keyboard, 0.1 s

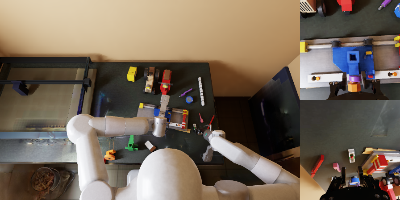R 287 1124 328, -10 89 45, -99 -7 -7, 25. L 66 1109 397, 9 87 48, 98 0 -17, 31. Camera 1191, 0 91 42, 100 0 0

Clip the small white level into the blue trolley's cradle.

R> a1 f1 s1 i1 l1 x1
